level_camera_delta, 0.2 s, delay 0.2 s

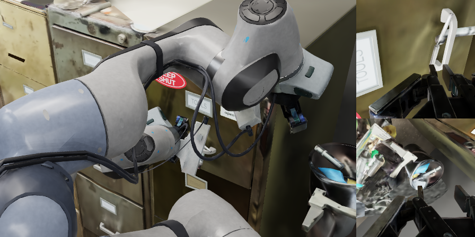R 236 515 793, 33 84 44, -22 -39 90, 51. L 20 768 1071, 32 50 80, -27 86 -43, 16. Camera 1983, 0 55 84, 100 0 0

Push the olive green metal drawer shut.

R500500500500500500499 L465468459501502501527
